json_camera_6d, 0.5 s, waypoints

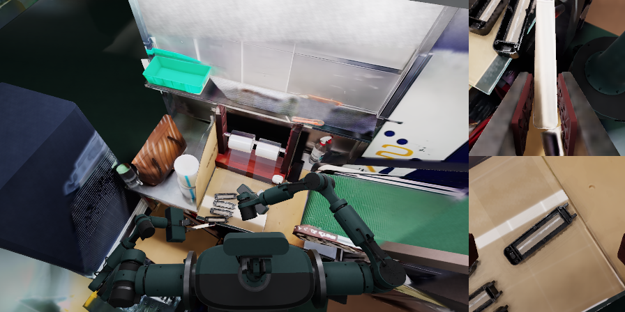R 115 218 1319, 29 21 93, 67 66 -36, 86. L -201 345 1320, 67 28 69, 18 83 -52, 14. Camera 1369, -3 -53 -85
{"right": {"position": [0.115, 0.218, 1.319], "rotation": [0.688, -0.724, -0.049, 0.665, 0.657, -0.355], "gripper": 0.086}, "left": {"position": [-0.201, 0.345, 1.320], "rotation": [0.722, -0.473, -0.504, 0.184, 0.835, -0.519], "gripper": 0.014}}

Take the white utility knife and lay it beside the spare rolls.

{"right": {"position": [0.178, 0.166, 1.351], "rotation": [0.350, -0.916, -0.196, 0.892, 0.390, -0.228], "gripper": 0.086}, "left": {"position": [-0.340, 0.305, 1.354], "rotation": [0.632, -0.697, -0.340, 0.539, 0.710, -0.453], "gripper": 0.000}}
